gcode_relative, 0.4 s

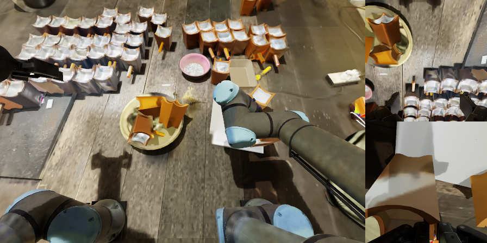R 365 -342 144, 1 -71 -71, 100 8 -6, 11. L 371 369 422, 46 0 -89, -2 100 -1, 88. Camera 78 4 770, 42 0 -91, 0 -100 0

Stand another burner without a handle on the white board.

T1 G91 G1 X0.2 Y0.4 Z-13.4 A0.0 B0.0 C0.0 S0.2
